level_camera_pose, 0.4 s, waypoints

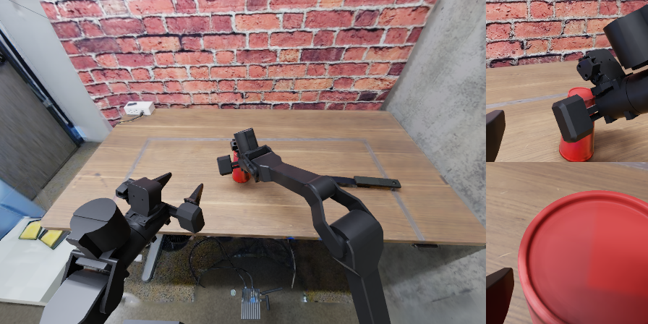R -15 539 524, -24 62 75, 96 1 30, 77. L -142 371 286, 41 11 91, 91 -4 -40, 86. Camera 637, -1 73 69, 100 1 0
R496635381476562575596501530077 L464593322541511591591496460086

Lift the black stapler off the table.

R499620371476562574595501530073
